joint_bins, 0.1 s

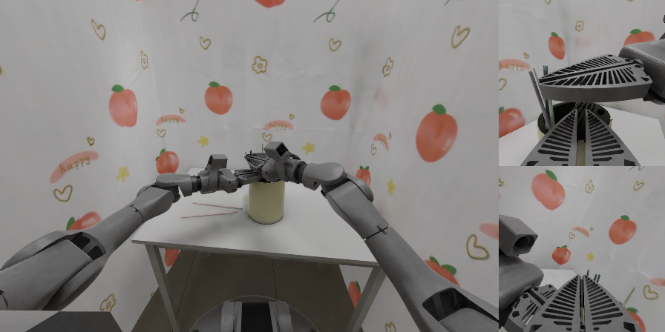R joints -67 -20 -19 -107 -4 -25 29, 449 25 272, 75 64 -16, 64 -64 43, 3. L joints 48 28 35 -62 -36 -3 -51, 438 -24 208, 42 -90 -10, -90 -43 -1, 11. Base. Camera -242 25 594, 89 -1 -46, 0 -100 0

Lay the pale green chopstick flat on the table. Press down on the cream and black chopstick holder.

128 128 128 127 128 126 128 0 128 127 128 130 128 125 127 23 128 128 128
